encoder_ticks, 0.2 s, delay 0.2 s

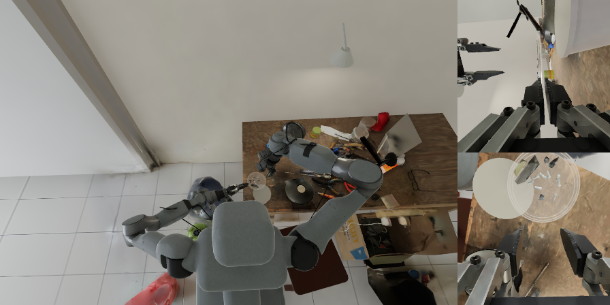R joints -122 -44 84 104 32 -27 -68, 427 -176 187, -1 7 -100, 95 32 1, 43. L joints 28 -42 50 -95 52 -16 -28, 399 -73 107, 33 -94 -1, 0 1 -100, 4. Camera -81 25 1354, 49 0 -87, -4 -100 -2
659,1550,2999,3226,2413,1743,1278,43,2363,1566,2620,962,2643,1868,1735,4

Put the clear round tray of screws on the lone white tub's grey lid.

659,1550,2999,3226,2413,1743,1278,42,2414,1577,2645,897,2681,1938,1741,0
